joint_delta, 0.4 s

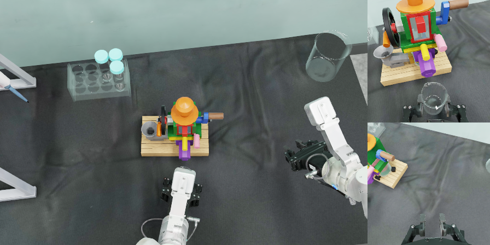R joints 49 76 -65 -125 96 35 -32, 443 -210 174, 66 26 -71, 37 -93 1, 24. L joints 3 18 42 -110 -27 33 35, 437 32 50, 85 -21 -49, -28 -96 -7, 36. Camera 86 69 1083, 44 -5 -90, -11 -99 0

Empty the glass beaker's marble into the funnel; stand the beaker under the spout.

R500500500500500500500501 L489493496537483472485464
